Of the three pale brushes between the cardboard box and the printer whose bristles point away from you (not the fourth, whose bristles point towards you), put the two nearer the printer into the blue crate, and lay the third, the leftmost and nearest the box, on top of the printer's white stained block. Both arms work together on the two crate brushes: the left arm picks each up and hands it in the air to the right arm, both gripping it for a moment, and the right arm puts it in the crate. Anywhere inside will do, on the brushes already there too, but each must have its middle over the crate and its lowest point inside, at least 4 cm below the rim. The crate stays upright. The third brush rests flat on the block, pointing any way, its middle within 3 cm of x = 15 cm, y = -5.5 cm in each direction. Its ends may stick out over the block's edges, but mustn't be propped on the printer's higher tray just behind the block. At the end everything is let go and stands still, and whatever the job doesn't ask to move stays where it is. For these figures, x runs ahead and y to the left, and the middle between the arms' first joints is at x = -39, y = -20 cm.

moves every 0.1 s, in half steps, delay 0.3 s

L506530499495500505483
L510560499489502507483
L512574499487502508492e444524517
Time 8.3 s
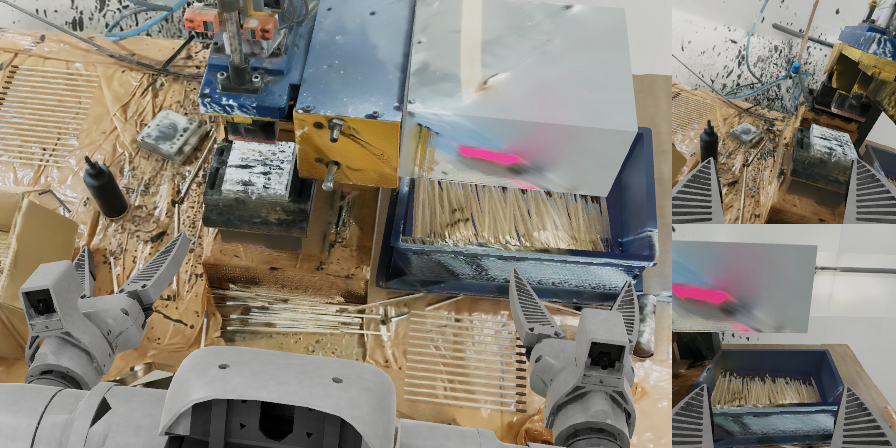C555 R572709376514532594599499486119e529673216 L441713391512535593596471499119e436673227

L514576500487502510486e436524520
L518576500487504512485
L514572500487504510492
L514574500487504510485
L514576500487502510485e472534532
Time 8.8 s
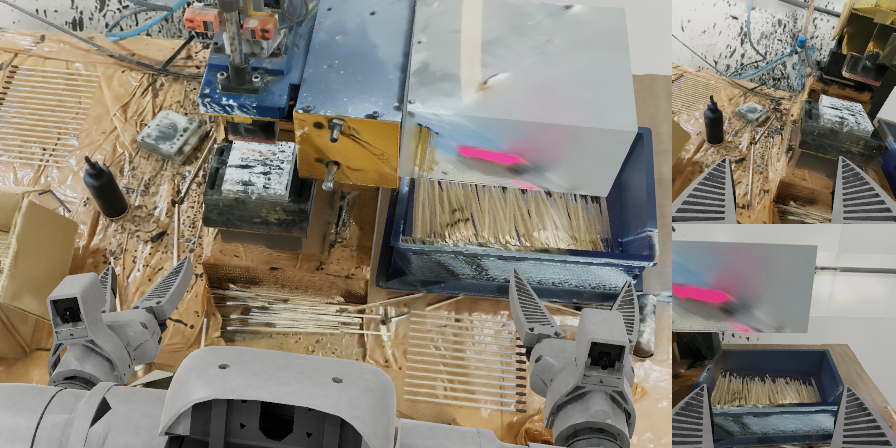C555 R572709376514532594599499486119e529673216 L443727391510544589597477500089e429677230

L512574499487502510492e472532532
L514574498487504510485
L512576500485502510484
L512574500487502510492
L512572500487502510486
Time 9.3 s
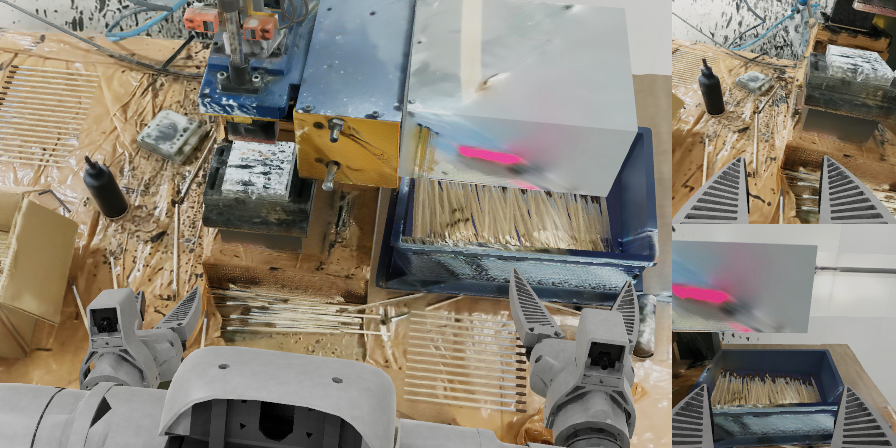C555 R572709376514532594599499486119e529673216 L447745390508554584599485500065e424685237

L510576501487502510485
L510568501487502510492
L504544501493502507500
L504536501495502505484
L502536500493500505484
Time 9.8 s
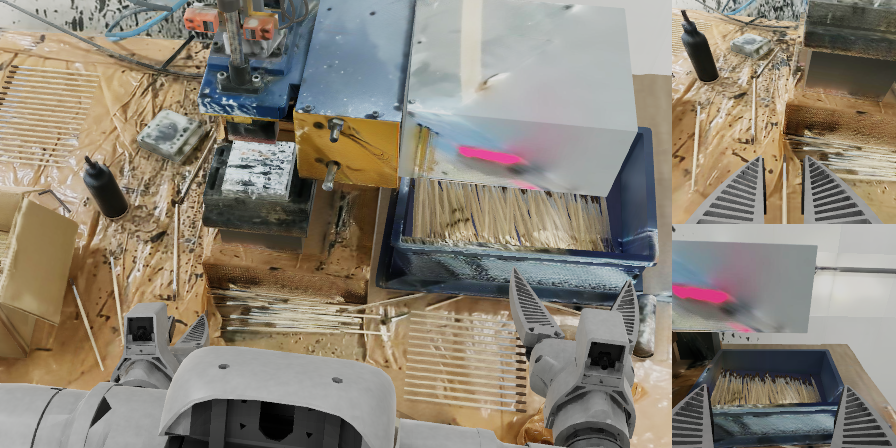C555 R572709376514532594599499486119e529673216 L450762390505563578600492500035e424693244

L504534500493500505492
L504528500495500505500
L502524500
L500520500497500504500
L500516502
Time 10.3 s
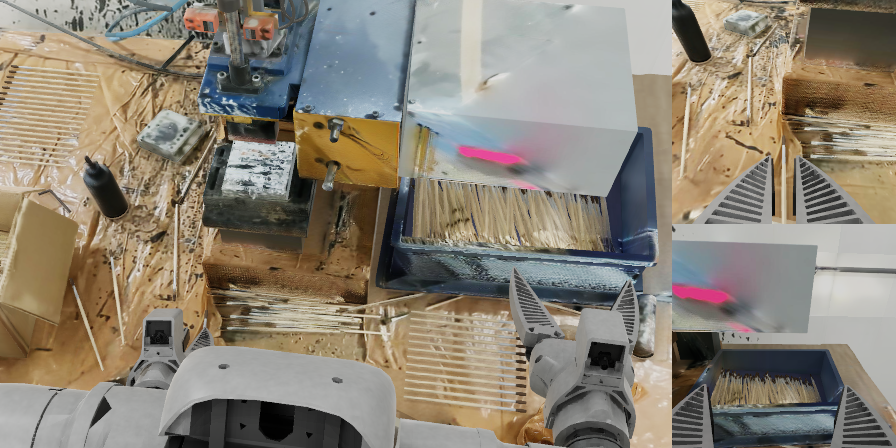C555 R572709376514532594599499486119e529673216 L452772390503568573600497499018e425697249

L500514500
L500514498496502502500
L500510502
L500512500
L500510500
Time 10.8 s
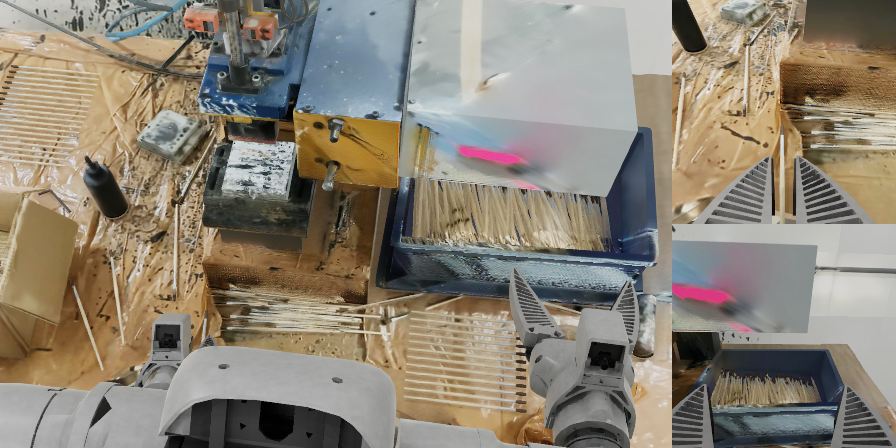C555 R572709376514532594599499486119e529673216 L452776390502570572600499499019e425699251

hold
hold
hold
hold
hold
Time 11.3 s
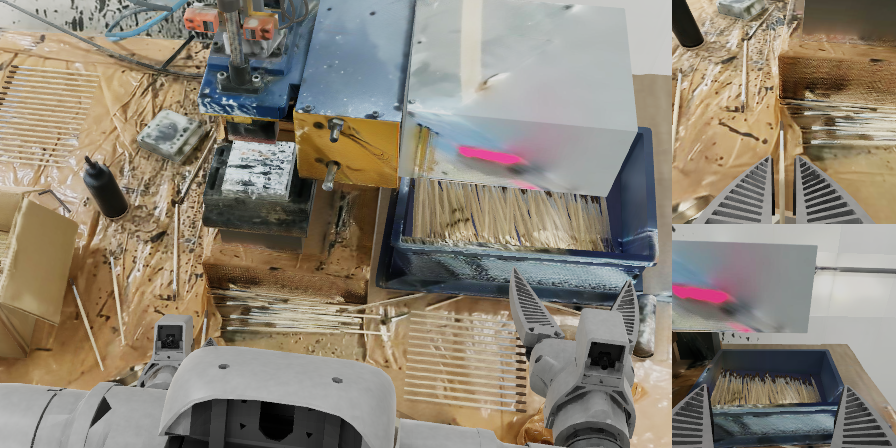C555 R572709376514532594599499486119e529673216 L452778390502571571600499498019e425700252

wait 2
L498506502
L499512504500498500500
L497514504
L497512504
L496508502
L496508502
L496508502
L496506500
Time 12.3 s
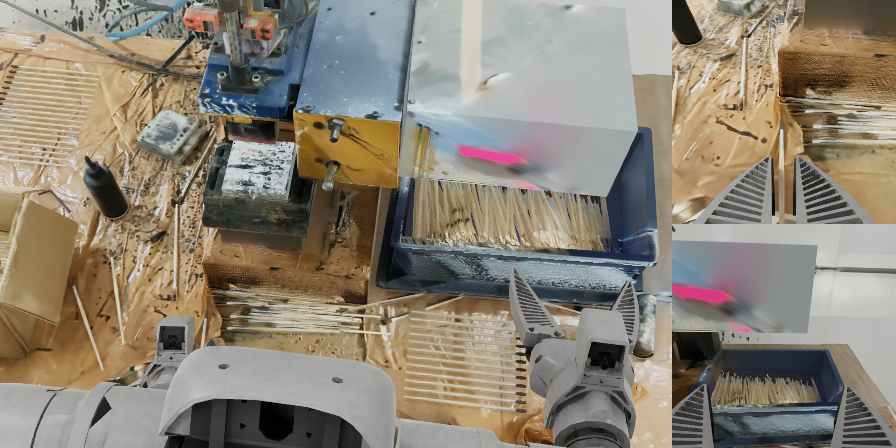C555 R572709376514532594599499486119e529673216 L453781391501570571600499499019e425700253

L496504500
L498504500
L498504500
L498504500
hold
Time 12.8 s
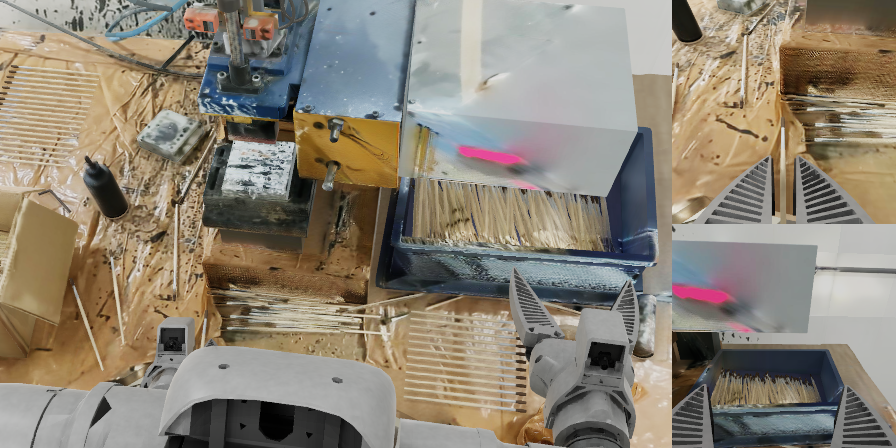C555 R572709376514532594599499486119e529673216 L452782391501570571600500499019e425701253

L500502500
L500502500
hold
hold
hold
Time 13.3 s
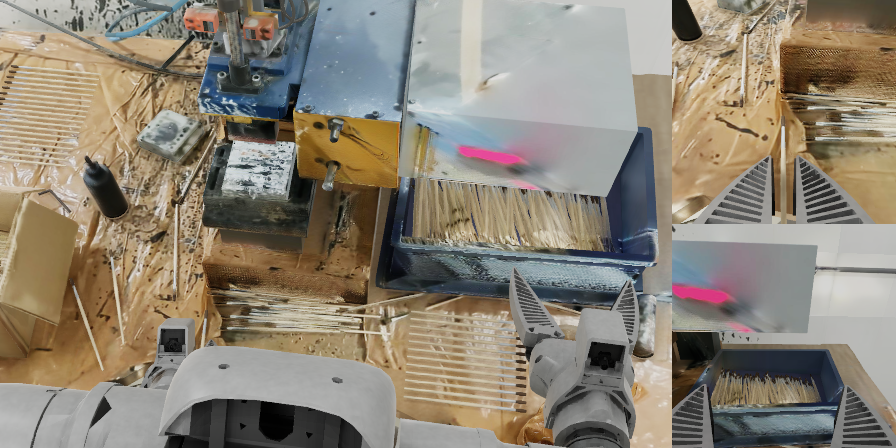C555 R572709376514532594599499486119e529673216 L452783391501570571600500499019e425701254

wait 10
L498502498498500500495
L498502498498500500495
L500502498500500500494
L502502498500500500495
L502502498500500500495
L501502496498500500495
L501502496498500500495
L501502496498500500495
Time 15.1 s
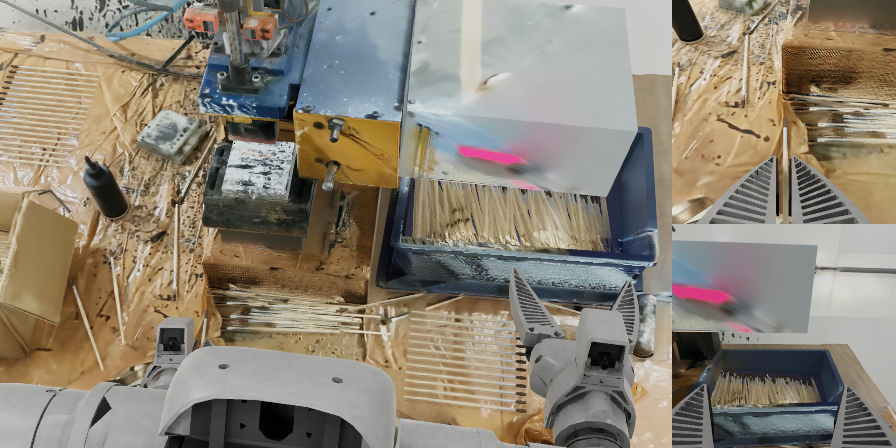C555 R572709376514532594599499486119e529673216 L452783392501570571600500499009e425701254

hold
L501502496
L501502496500500500507
hold
hold
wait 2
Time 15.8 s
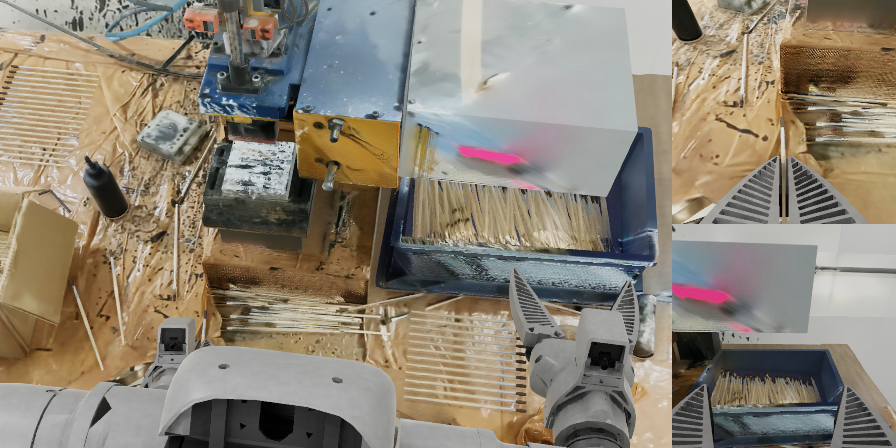C555 R572709376514532594599499486119e529673216 L452783392501570571600500499004e426701254

R480512502495498511489 L510474499500500498500
R458526503490496519489 L522446499500500496500
R454524506491494521494 L522440501499500494500
R452522506491494523490 L535450506498504486500
R448526506489494526489e507544527 L553456507497506476500
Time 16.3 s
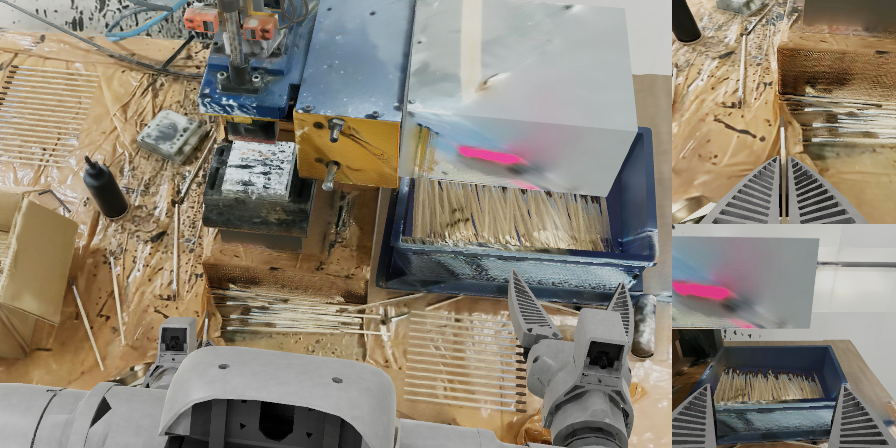C555 R570711376512535593599502487110e529674217 L454780391501570571600499499004e426701253

R457520507490494519495e513538525 L548464510500506480500
R459522507490494519490 L550464512500506480500
R450526506489494524490 L560462513499506474500
R459520507490496519494 L548466512499504478500
R461516509492496519489 L548466512500504480500
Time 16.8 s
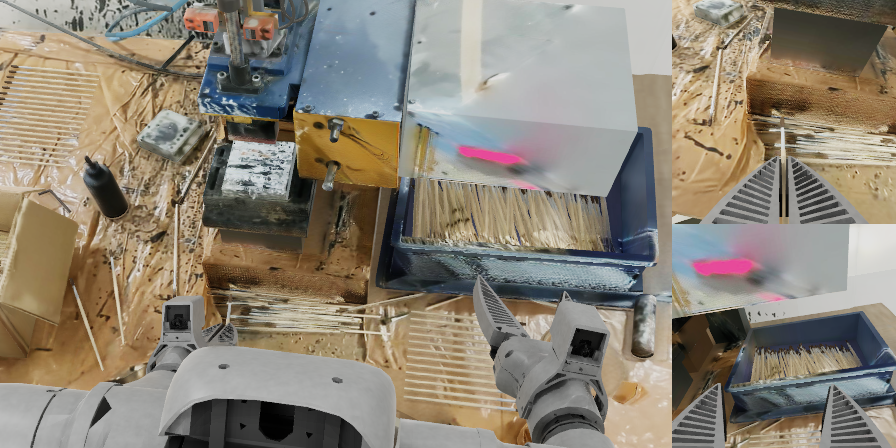C555 R558718377499545589597520491093e529682223 L464770392514571569599485495004e428702254

R455522508491496523489e502546550 L560462513499506478500e505512522
R457522507491496521495e510542545 L556464513499506478500e500512520
R460524505490494519490 L550468514500506482500
R454526506489494522490 L562464512500506480500
R457522507491496521494 L562464512500506480500
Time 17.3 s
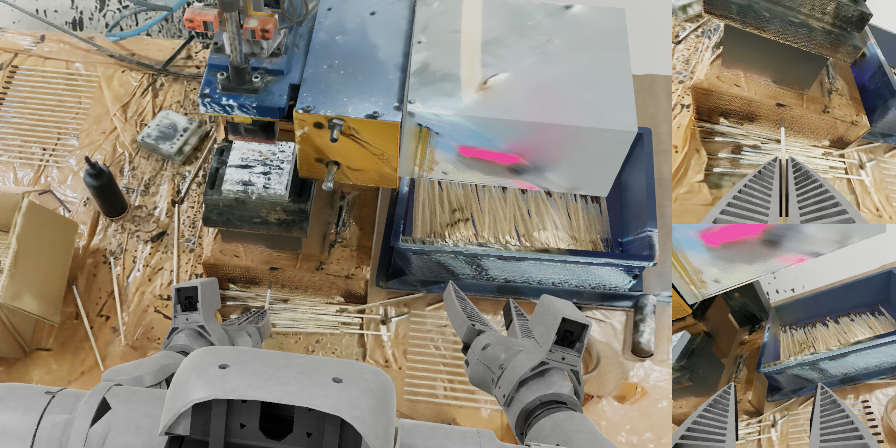C555 R547723378487551585593537492072e527691232 L477763394529568567594467492004e431704257

R457520509491496521490e495532557 L560466513500504480500e507512521
R455526508489494524490e520534546 L564466512499504478500e503512524
R463526507490496519494 L552472512500504484500
R463528507490496519489 L554472511500504484500
R456526505489494522489e536522518 L562470508500506482500
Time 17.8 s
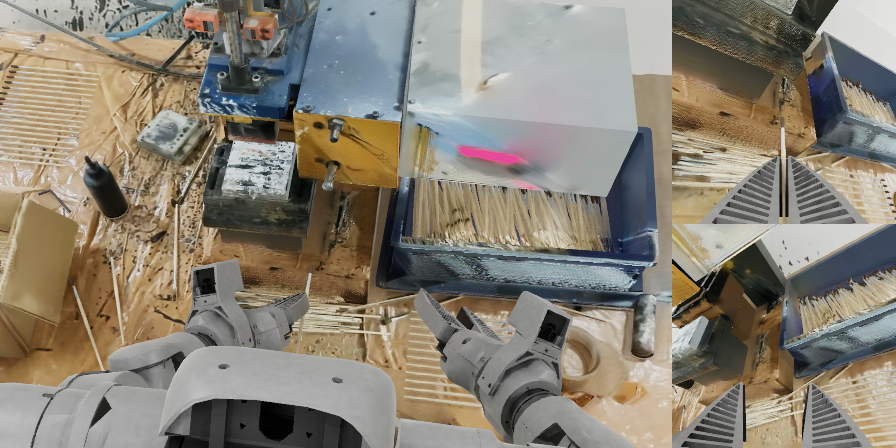C555 R535730379472555579584554492054e526700246 L493755396545562565586450488004e434707263

R464528504488494518495e534520518 L560470509500506482500e497510527
R485518506495498509500 L537480505499504488500e480508521
R485512506497498508490 L521486509499502494500
R480512502495498511490 L524484511501502494500
R480512502495498511494e530506494 L527482509501502492500e486504514
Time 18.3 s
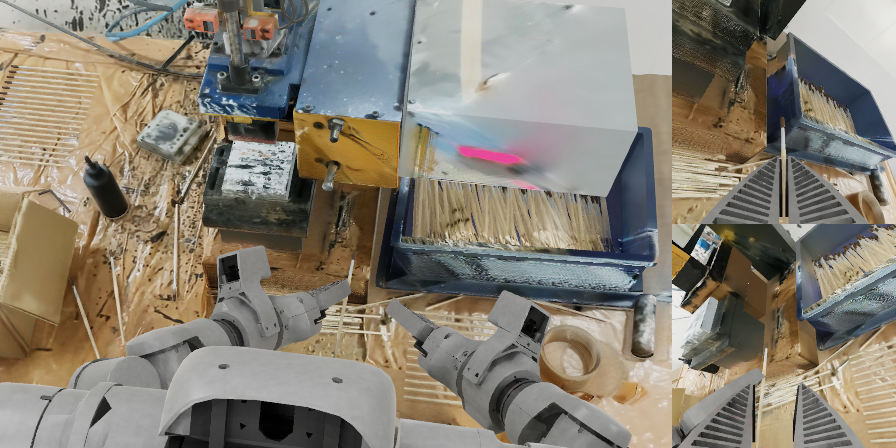C555 R525736380459556572574567490038e533706252 L506749397556555562577438485004e436709267

R484508502497498508500e546504482 L525484505501502492500e477504513
R490512499495498505500 L513490508
R492510497 L513490506501500496500
R490504501499498504500e538498483 L513490506e481502510
R490504501e551498473 L513488504501500494500e477502513
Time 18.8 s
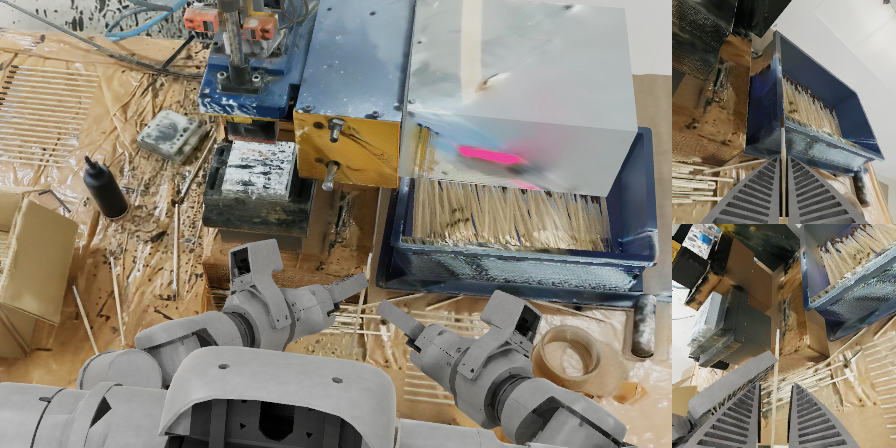C555 R521738380454555570568572489028e537707252 L512746399560552561573434484004e433710271

R494510499497500504500 L507492505
R490506497 L507492505500500498500
R492504499e540496485 L509490507
R496500500e540496485 L506494503e485502510
R501506496 L504496501e483500508
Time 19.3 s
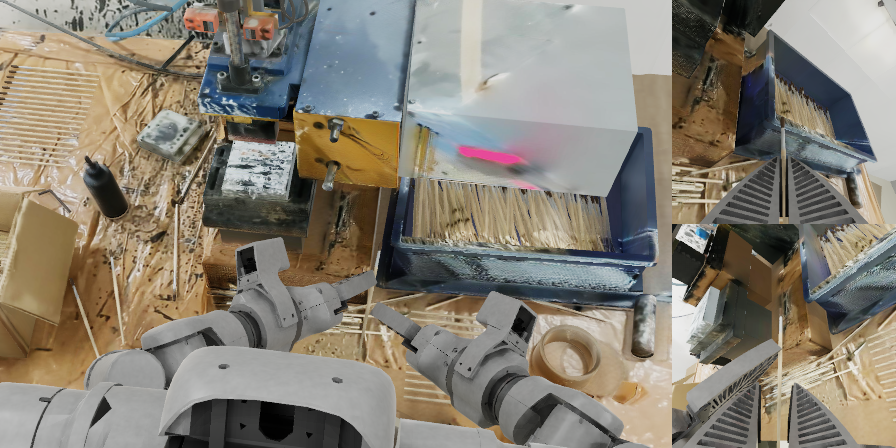C555 R519740381452555568566574488028e543707250 L515745399562550561572432484004e430710272

R498502496 L497498504
L499496504
L499494504
L499494504
L500494504
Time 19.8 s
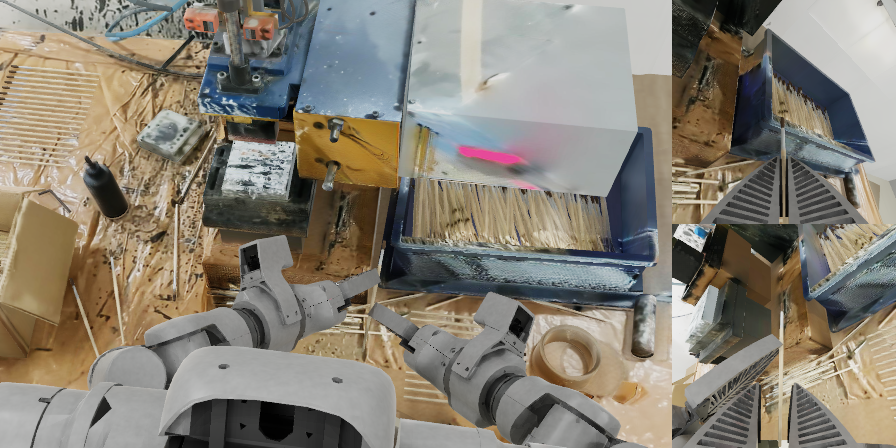C555 R518740380452555568566574487028e548706248 L516744399562550560571432484004e429711273

L499494504
L499494504
L499494504
L499494504
L499494504
L500496502
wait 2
R494510513500498502500
R487516522
R495512521
R496510519e525502503
R496512519e527502503
R502514518
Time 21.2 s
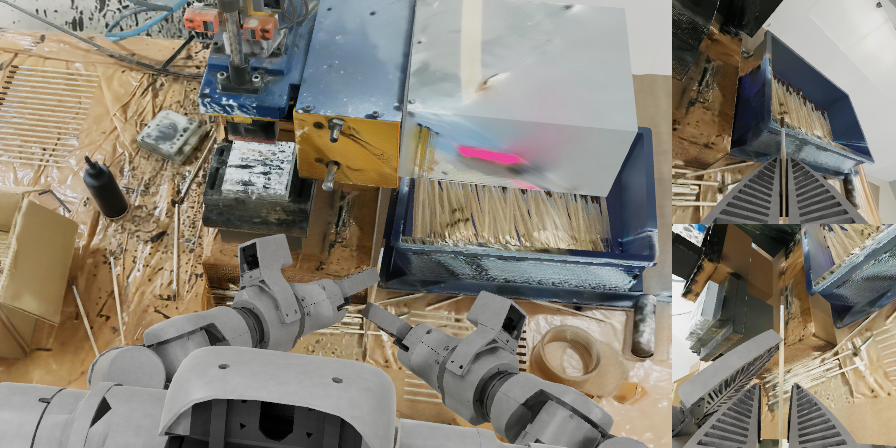C555 R516742382450554567565575488028e548707249 L516744399562550560571431484004e429711274

R500510516501500496500
R502506514
R501504512502500498495
R500506512502500500495
R500506512502500500494
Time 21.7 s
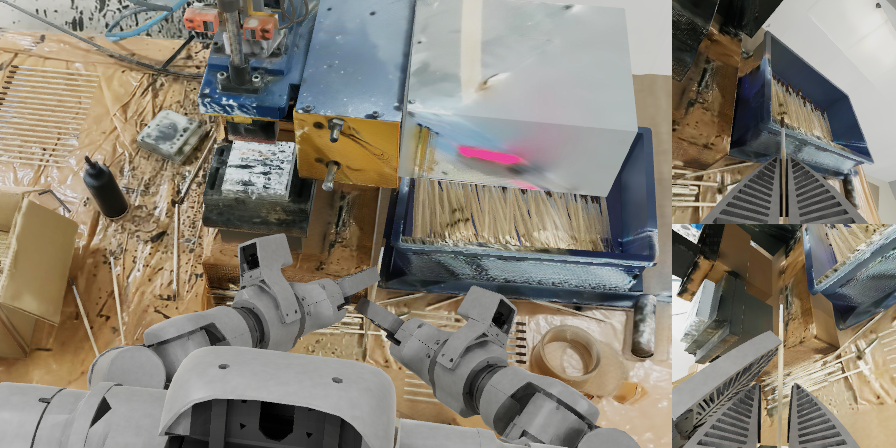C555 R514744385450554567565575488028e551708250 L516744400562550561571431484004e429711274

R501506512
R503504510502500498494
R503502508502500498494
R503502506500500498494
R505500505500500498495
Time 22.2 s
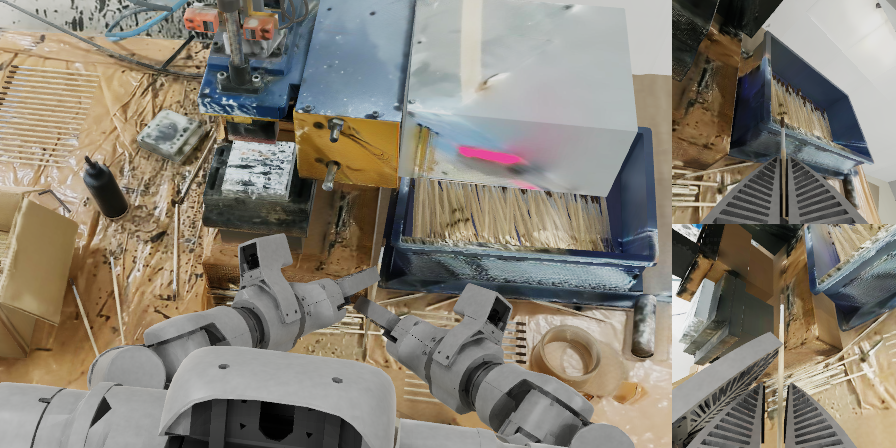C555 R513746387449554567565575489019e551708251 L516744400562550561571431484004e429711274

R502500504500500498495
R502500502500500498495
R502500502500500500495
R500496502502500500495
R498494502 L500502500500502498507
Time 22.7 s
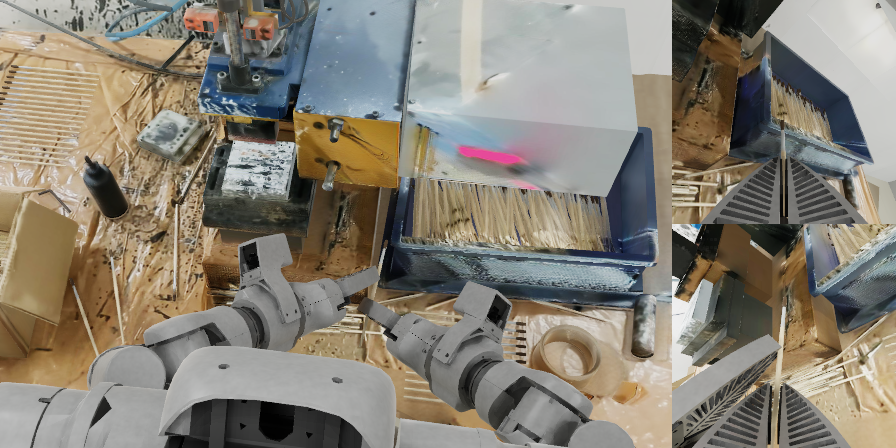C555 R513746387450554567566575489007e551709252 L516744400562550561571431484003e429711274

R498494502
R498496502
R498496500500500500507
R498496500
R496496500
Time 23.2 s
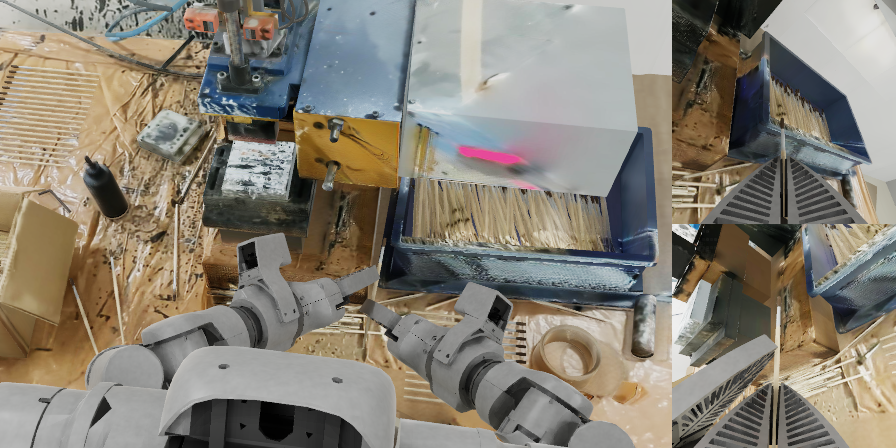C555 R513746387450554568566574488005e551708252 L516743400563549560570431483002e428711274

R496496500 L500502498500500500507
R496496500
R496496502
R496496502 L500500498500500502518
R496496502 L498500498500500502518
R496494502 L502500498500500500512
R500496502
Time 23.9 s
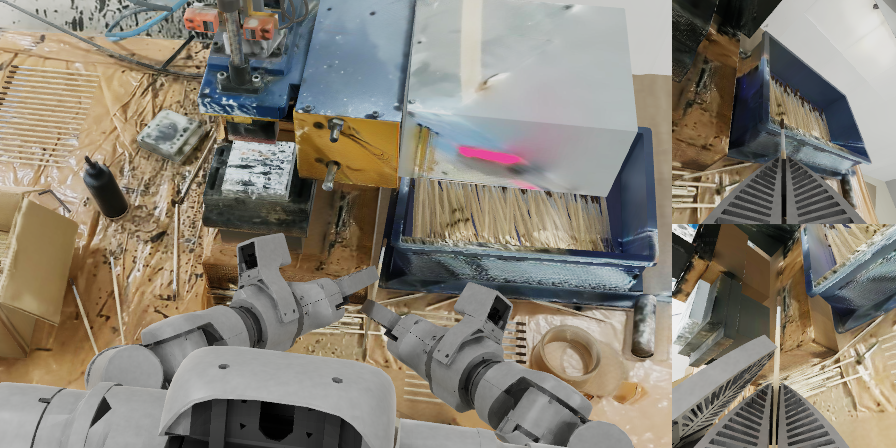C555 R514747387451555568566574488005e551708252 L516744400563549560570431483003e428711274

L504498500
L504500501
L506502501e487500506
L506500501e486500504
L500498502500498500495
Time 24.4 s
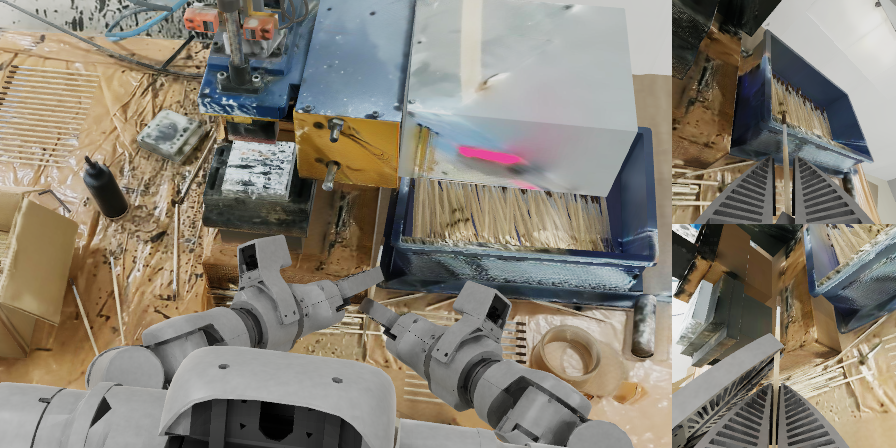C555 R513746388450554568566575488005e551709252 L516744399563550560571431484017e428711274

L500496504500498500495
L502494502500500498494
L500494502502500498495
L500496502502500500495
L498500502500500500495
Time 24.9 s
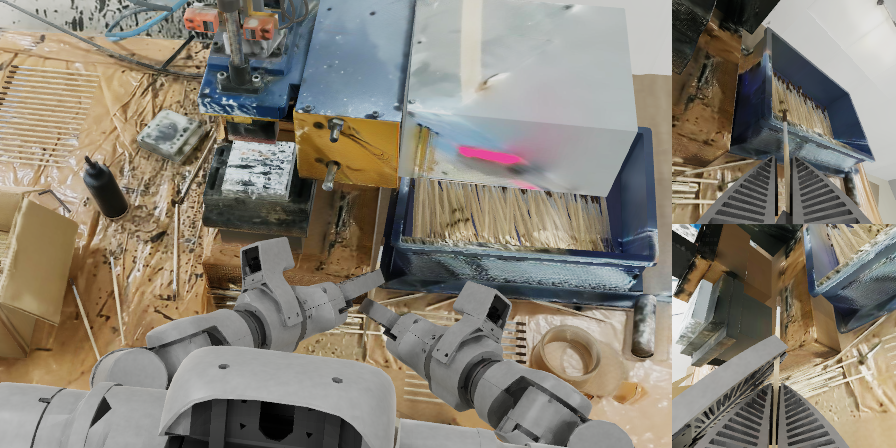C555 R513746387450554568566574489005e551709252 L516745399562550560571431484012e427711274

L498500502500498500495
L498500502500498500495
L498500502500498500495
L498500502500500500507
hold
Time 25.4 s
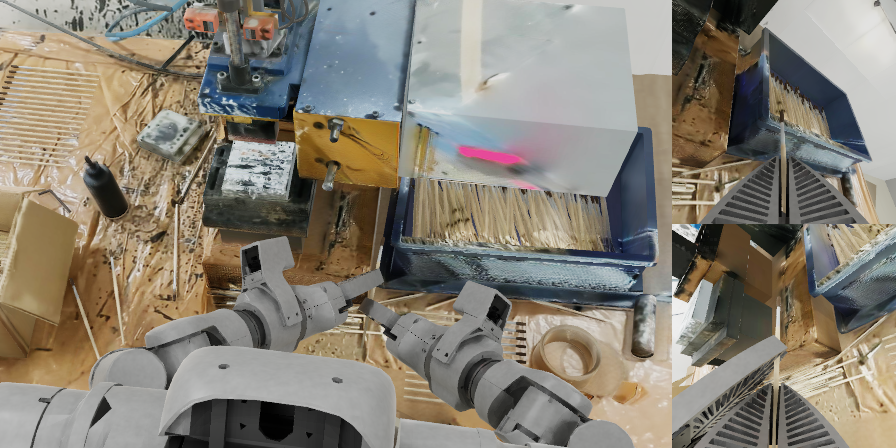C555 R513746388450554568566575489005e551709252 L517745399563549560570431483005e426711274

hold
hold
hold
hold
hold
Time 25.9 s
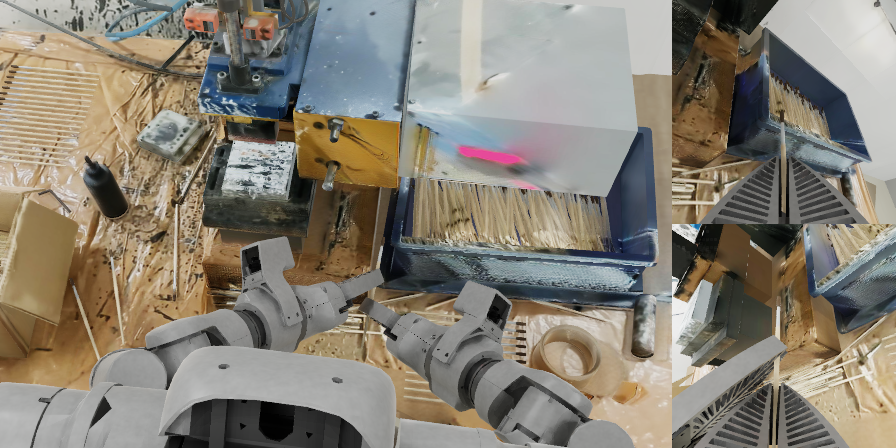C555 R513746388450554568566575489005e551709252 L517745399563549560570430483005e426711274

hold
L496498502500500502515
L496498502500500502515
L496492499500500500509
L495484495
R528500511 L477486493500500502500
R555500521 L459490493501498506500
R567502524500498498500 L453490492501498510500
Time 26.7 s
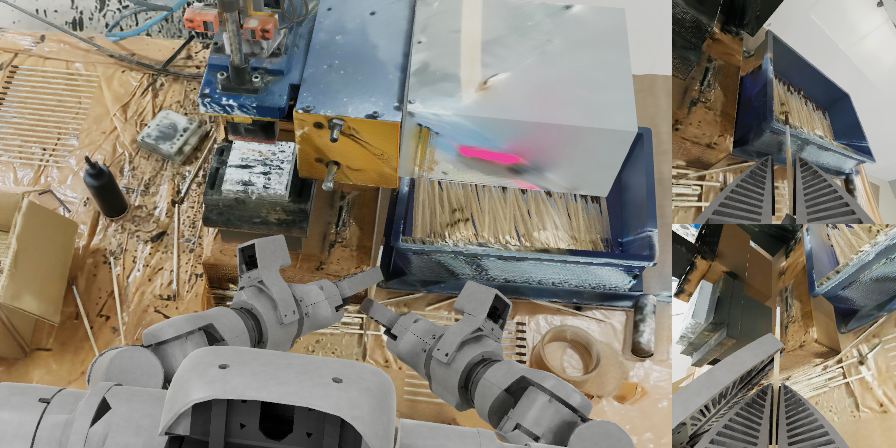C555 R513746388450554568566575489005e551709253 L515744400562550560571431484019e426711274

R542502515e549502518 L473492491501500506500e473492495
R540502515e552500516 L471502496501500508500e468492500
R555502519 L454516506502496514500
R570502526502498498500 L447518509502496516500
R542500515 L466510504501498512500
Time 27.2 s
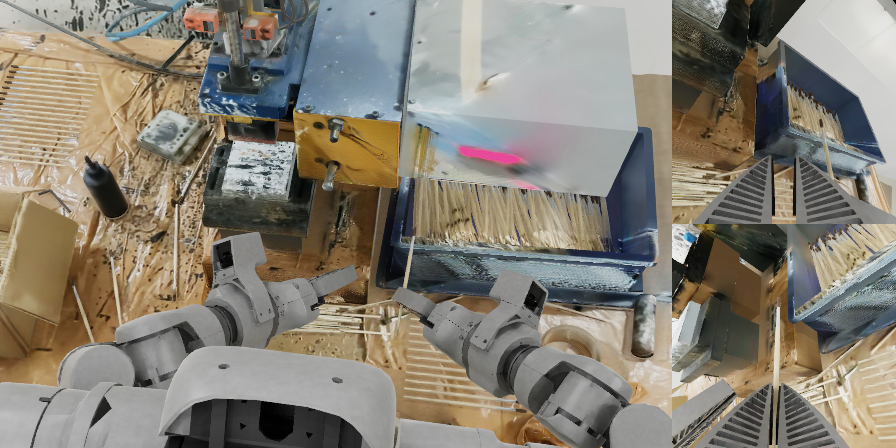C555 R525746392451555568566574488005e559710258 L505743399558553561575436485019e423709273

R542500515e551492518 L466512502501498512500
R555500519e561488523 L458516505502498514500e466490502
R574502527 L446522507502496518500e460488503
R549500518 L465512506503498512500
R542500517500498496500 L465514506501496510500
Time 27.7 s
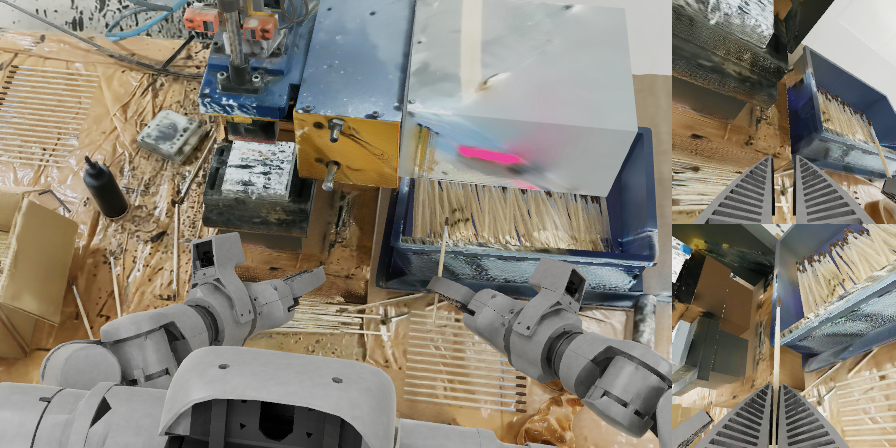C555 R539746397450554568567574490005e570709263 L494748401549559564583445486019e418708273

R553502522e558480527 L457516507501496512500
R566500528500496496500e568474532 L449520508502496516500
R549502520 L466514504501496512500
R543500523499496494500 L465514506501496510500
R552502528499494492500 L457516507501496512500e480492500
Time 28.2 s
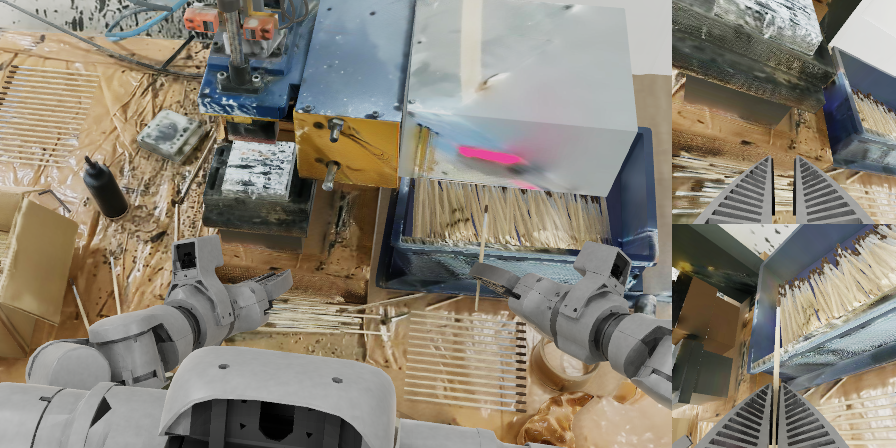C555 R554746403451555567568573490005e582707269 L482752403540564566589456489019e412706273

R565502534500494488500e558466543 L447520511502494514500
R545502525499496490500e548468526 L465514506501496510500
R548504530500494486500 L465516506501494508500
R551502540500492484500 L455520510499492510500
R564500546500490482500 L447524511500492512500
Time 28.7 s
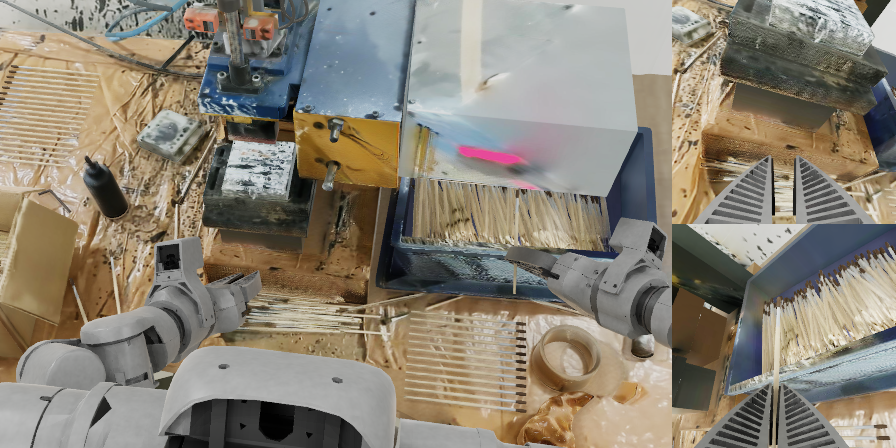C555 R565747409452558566572569492005e592702277 L472756405530567568594466491019e408705274

R544498533500494486500e537466540 L465514506501496508500
R545496537500492482500e537462542 L461514509501494508500
R548500546499488478500 L451520510499492510500
R557494555501488476500 L447522513499490510500
R554490558503488473500 L443522515501490510500
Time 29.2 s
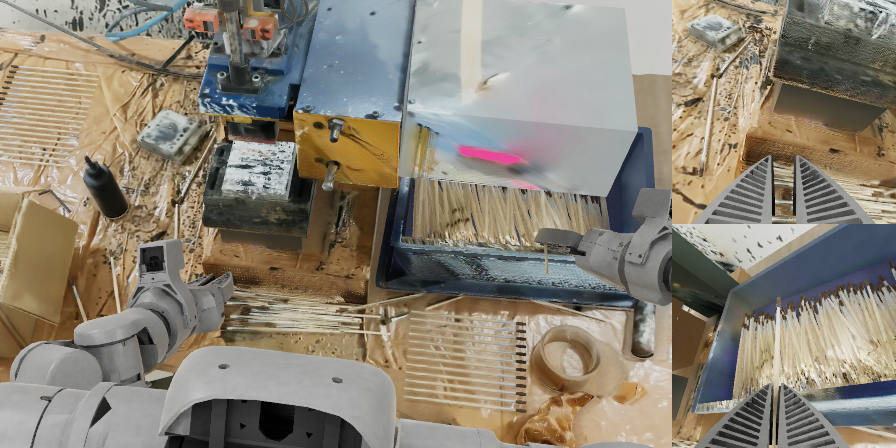C555 R577748418456564562581559497005e602694289 L460761408520569570597475497019e406704274

R552490558502488471500 L437524516501488510500
R543488553501490476500 L445522513499490510500
R543492553501490478500e509464559 L447522513499488508500
R545500555501488474500e505464560 L442522517499486508500
R550490558503490475500 L448522517501488508500
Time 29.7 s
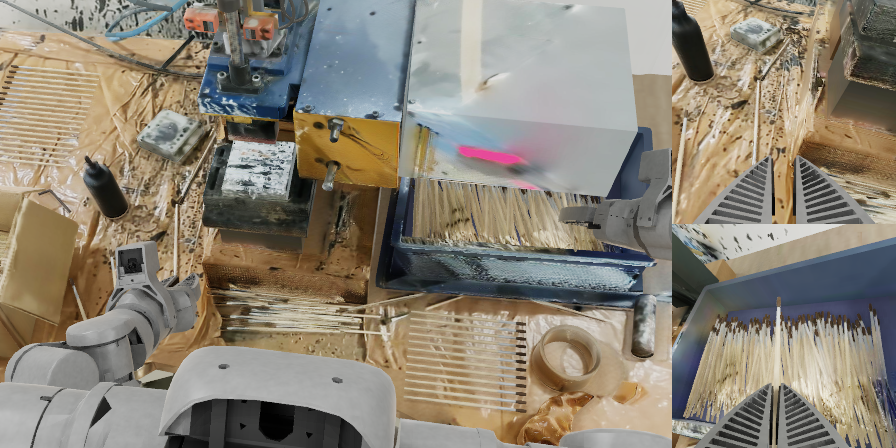C555 R588750429464573558591540506005e606686304 L445768411507571570599485506019e405704274

R530510549504492481500 L450520516501490508500
R517542538502492486500 L449520514501490506500
R510558529500492488500 L450518516501488506500
R505534522503496494500 L469512512500492504500e511508507
R500528514501498496500 L477510509500494504500
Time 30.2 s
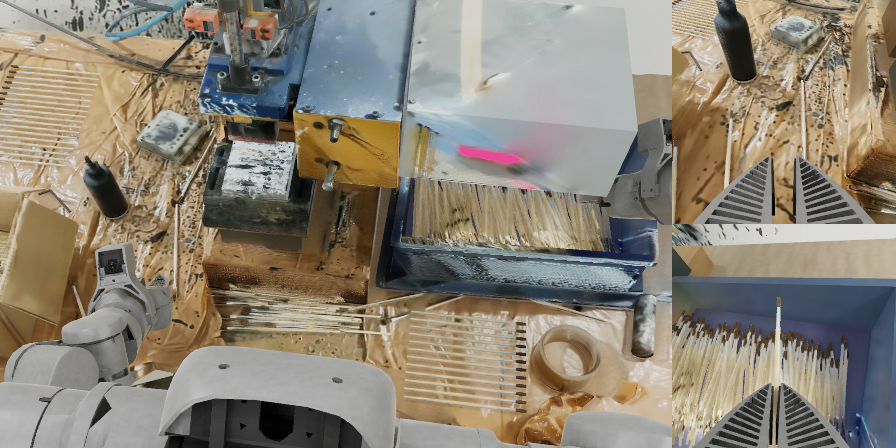C555 R597754440474580554597522514005e606681316 L430774414494571570598493516019e406704276

R500540504 L479510507500494502500
R496540502500498496500 L481510508500494502500
R497532504 L483506508
R498528500 L487504508500496502500
R500526496 L491504505
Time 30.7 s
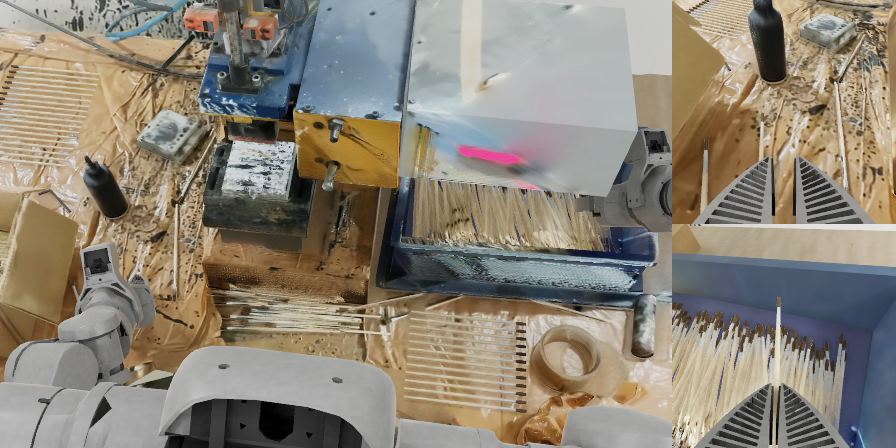C555 R598764444477581554597516517005e603683319 L421777416486571569597497522019e407705278

R500522496498498498500 L495502505
R498522496 L497502504500498502500
R498516500 L497502506
R498514500 L499502504
R500514500 L497502504
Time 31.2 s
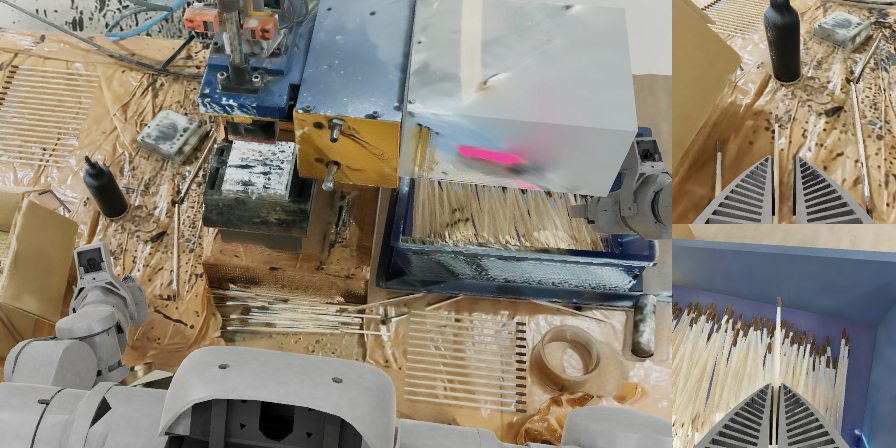C555 R598770444478581554597515518005e601685320 L417779417483571568597499525019e407706279

R500512500500498498500 L499500504502498500500
R500508500 L502500504
R498504498 L506498503
R500504498 L506498501
R500504498 L506498501
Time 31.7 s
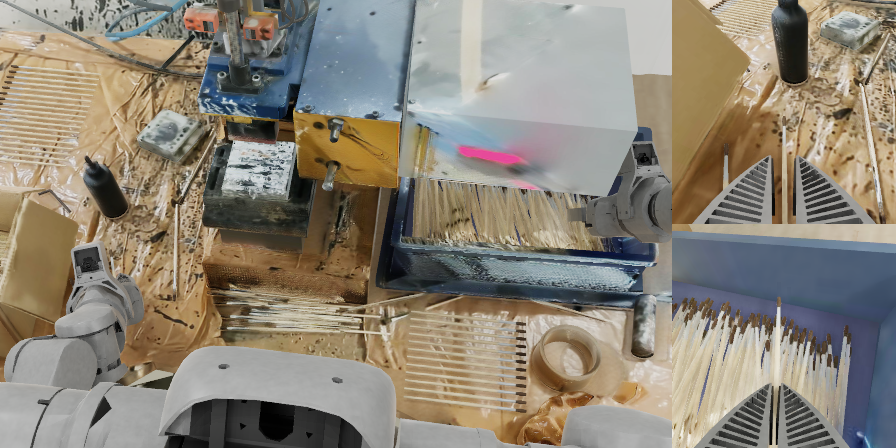C555 R598772445478581554597514518005e600686321 L415779417481571568596500527019e407706280

R500504496 L508498501
R500504496 L508498501
R500504496 L508498501
R501504496 L506498501
R501504496 L506498501
R503506496 L504498501
R503506496 L504498501
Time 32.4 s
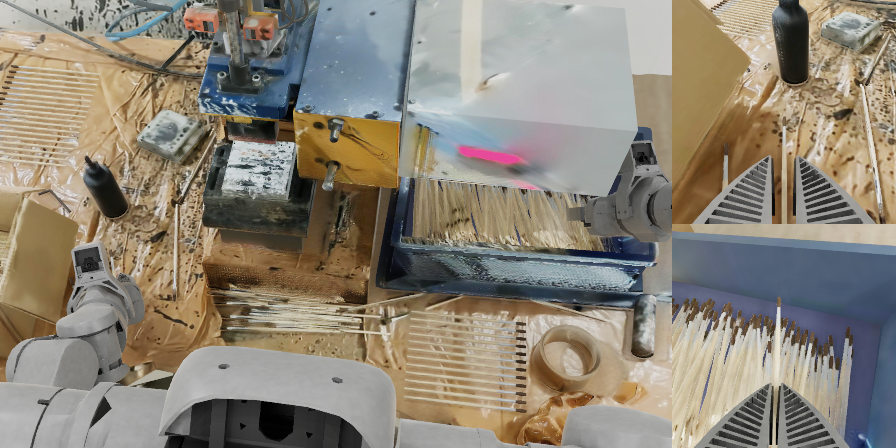C555 R598772445478581554597514519005e600686321 L415779418481571568596500527019e407706280

R501506496 L504498501
R501504496 L504498501
R501504496
R501504496
R501504496
R501504496500500498514 L499504504
R501504496500500498512 L495508509
R504502498500500500508 L493512511
R504500498 L494512513
R503480494499502504500 L497510508
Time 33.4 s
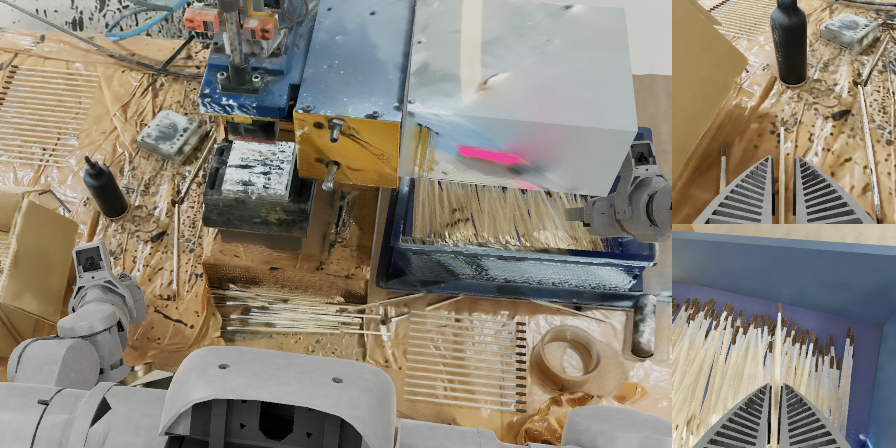C555 R597772445478581554597514519011e600686320 L415780418481571568596500527019e407706280

R500462488499504508500 L500508504
R500456484499506510500 L500508500
R501460480499506508500 L500508500
R501460478497506510500 L500506500
R501462478497504510500 L500506500
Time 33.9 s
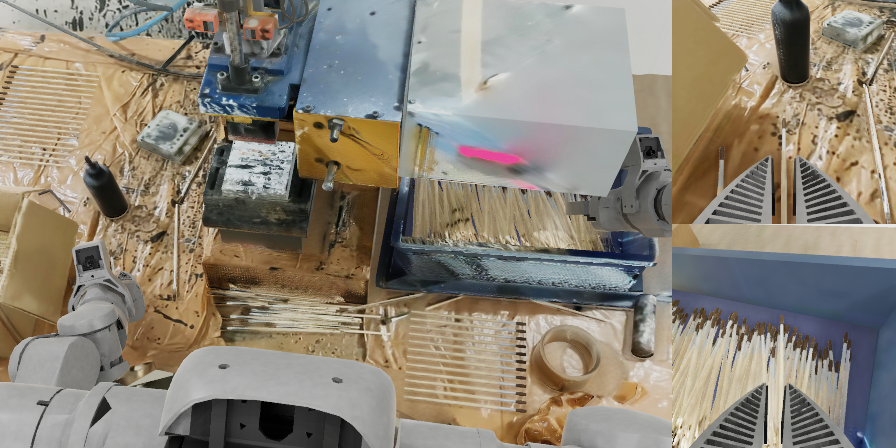C555 R597766444476580555597518518015e602684319 L414782420481571568596500527019e407706282

R504480485499502504500 L500504500
R500482488499502504500 L500504500
R498476486499504506500 L500504500
R500474488499504506500 L500504500
R500492488
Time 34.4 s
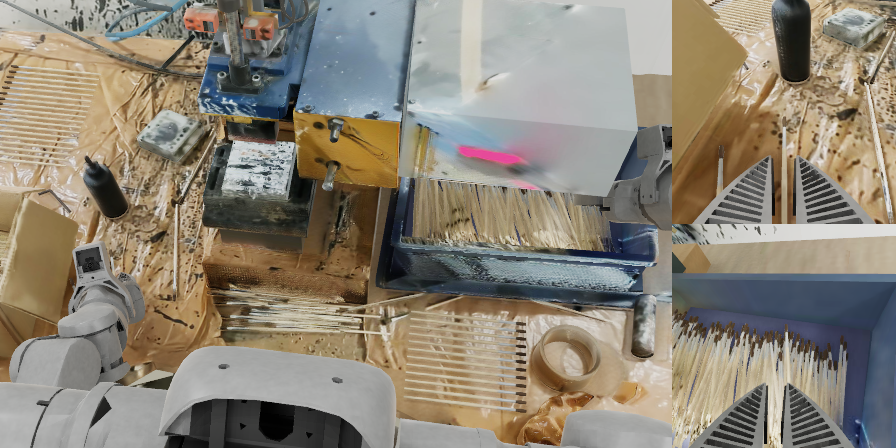C555 R598757441472578556596523514015e605682316 L414782420481571568596500527019e407706282

R501492492499502504500
R499488492
R499488492499502504500 L502502500
R499492492
R499494492
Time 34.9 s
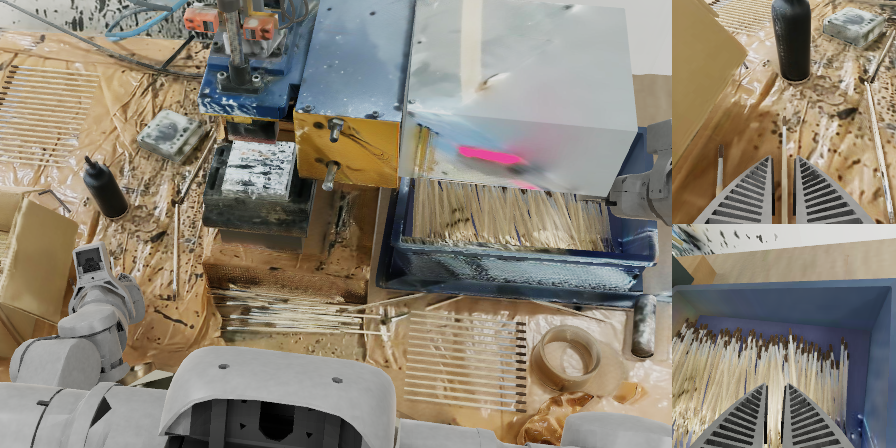C555 R598751440470577556595528512015e607681314 L414783420481571568596500527019e407706282

R499492492498502502500 L500502500
R499492492
R499496494498502502500
R500500496
R500502496
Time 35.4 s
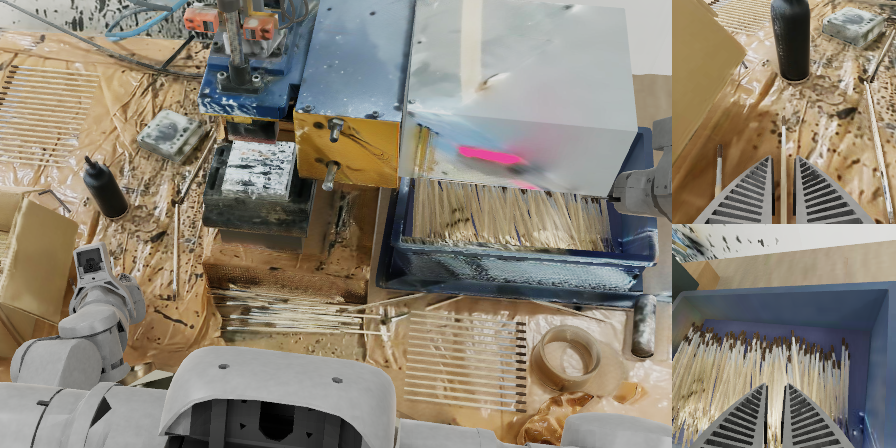C555 R598748439469577557595530511015e608680314 L414783420481570568596500527019e407706282

R500502496
R500502496
R500502496
R498502498
hold
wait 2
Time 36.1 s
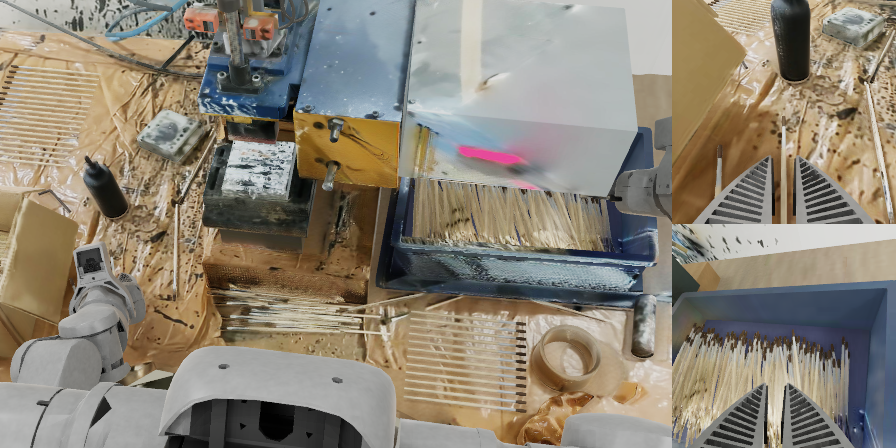C555 R598748438469577556595530510015e608680313 L414783420481570568596500527019e407706282

L500502500500500500495
L500502500500500500495
L500502498500500500494
L502502498498500500495
L502502498498500500495
L502502498500500500495
L502502498500500498495
